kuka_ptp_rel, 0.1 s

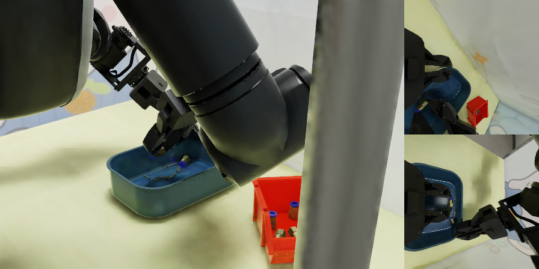R joints -28 -24 62 -118 8 62 51, 299 89 71, -1 57 -82, 100 2 0, 29. L joints 6 20 -11 -120 -7 55 -42, 416 117 59, 46 -55 -70, -71 -70 8, 6. Camera -210 -628 498, 60 69 -41, 76 -65 0

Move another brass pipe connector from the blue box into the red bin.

R: PTP_REL {A1 -1.94, A2 -3.15, A3 -0.51, A4 -2.50, A5 -0.54, A6 1.04, A7 2.98}
R: GRIP(0.0)
L: GRIP(1.3)
